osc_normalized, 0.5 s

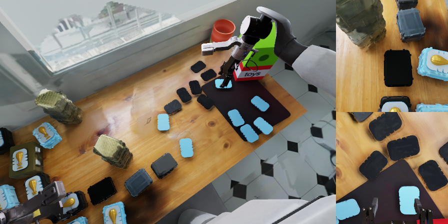R 493 -372 98, 1 21 -98, 85 -52 -10, 69. L 328 370 74, 2 -44 -90, -100 -4 0, 49. Camera 181 80 772, 37 -21 -90, -48 -88 1

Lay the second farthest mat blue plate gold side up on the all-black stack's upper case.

[0.060, -0.115, -0.083, -0.182, 0.005, 0.038, -1.00, -0.002, 0.009, -0.069, 0.025, -0.004, -0.015, 0.20]
